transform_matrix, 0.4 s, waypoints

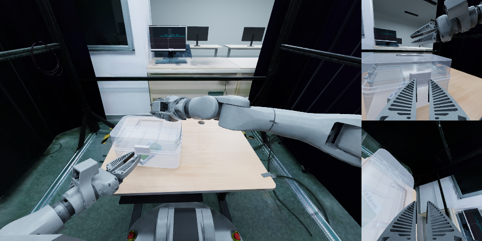R 472 150 251, 65 66 -36, 52 -4 85, 25. L 283 203 137, 86 -49 -12, -49 -87 6, 28. Base. Camera -126 23 574, 84 0 -54, 0 -100 1
right matrix: -0.551 0.517 0.654 0.472 0.747 -0.044 0.664 0.150 0.372 0.855 -0.362 0.251; gripper: 0.025
left matrix: 0.137 -0.486 0.863 0.283 -0.006 -0.872 -0.490 0.203 0.991 0.062 -0.122 0.137; gripper: 0.028
base: 0.000 0.000 0.000

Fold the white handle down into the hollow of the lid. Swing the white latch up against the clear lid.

right matrix: -0.550 0.511 0.661 0.472 0.747 -0.052 0.662 0.149 0.372 0.858 -0.353 0.254
left matrix: 0.135 -0.491 0.861 0.281 -0.010 -0.869 -0.494 0.203 0.991 0.058 -0.122 0.138; gripper: 0.030
base: -0.001 -0.001 0.000
